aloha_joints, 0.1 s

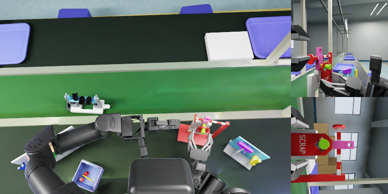R joints 20 -38 41 -102 0 -35 -64, 329 -219 199, 96 -20 19, -20 -98 0, 69. L joints -52 46 -83 -110 -37 -19 12, 339 -89 317, 8 -100 0, 1 0 -100, 33. Camera 76 23 1252, 38 2 -92, 1 -100 -2
[-0.914, 0.801, -1.442, -1.924, -0.653, -0.339, 0.203, 0.31, 0.356, -0.657, 0.719, -1.781, -0.007, -0.607, -1.124, 0.65]

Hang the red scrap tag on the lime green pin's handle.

[-0.914, 0.801, -1.442, -1.924, -0.653, -0.339, 0.203, 0.32, 0.399, -0.653, 0.729, -1.781, 0.049, -0.630, -1.162, 0.66]
